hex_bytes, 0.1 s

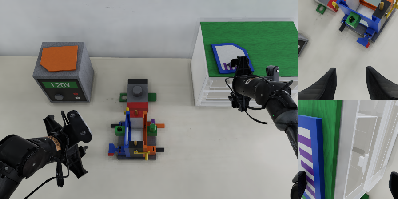R 273 642 448, -9 73 67, 10 68 -73, 99. L -185 609 226, 20 87 44, 56 27 -78, 36. Camera 865, 0 86 51, 100 0 0

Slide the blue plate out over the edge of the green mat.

7F08207E880280A80A010800800800800800800A2E
